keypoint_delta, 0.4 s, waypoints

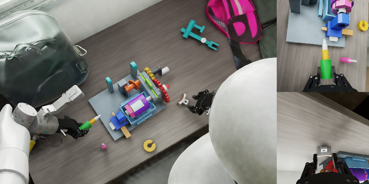R 196 1163 354, -44 86 26, -50 0 -86, 35. L -190 1146 257, 54 83 11, 61 -31 -73, 24. Camera 1220, 0 95 32, 100 0 0

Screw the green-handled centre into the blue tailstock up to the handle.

R500500500502500504497500496 L518506507501494493533484458
